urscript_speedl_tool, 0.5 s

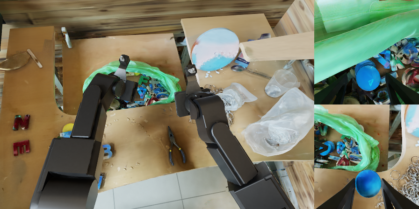R 144 615 325, -16 80 58, 96 0 27, 43. L -39 699 389, 30 86 41, 93 -17 -33, 62. Camera 750, 9 90 43, 100 -10 0

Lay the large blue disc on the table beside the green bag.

speedl(in_tool([0.000, 0.000, 0.000, 0.00, 0.00, 0.00]), a=5) # right
rq_move(154) # right
speedl(in_tool([-0.013, -0.001, 0.021, -0.07, 0.05, -0.05]), a=5) # left
rq_move(100) # left
